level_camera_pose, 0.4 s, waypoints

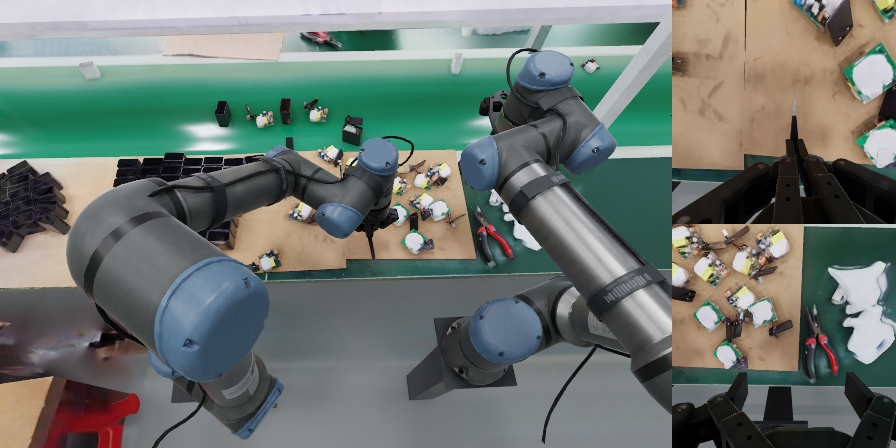R 326 774 513, 0 100 0, 100 0 5, 87. L 72 924 462, 0 100 0, 99 0 14, 4. Camera 994, -1 89 46, 100 1 0
R582693378500600500600500505087 L518731365500600500599500514004

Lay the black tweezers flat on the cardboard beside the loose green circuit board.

L493731363500600500595500470000
